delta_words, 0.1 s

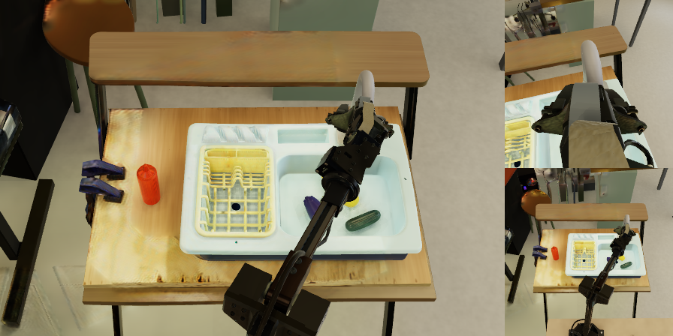R 185 752 609, 17 59 79, 98 1 -22, 39. Camera 939, 2 83 56, 100 -2 0

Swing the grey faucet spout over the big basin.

R left 9 up 5 away 1 tipaway 1 ccw 1 open 1
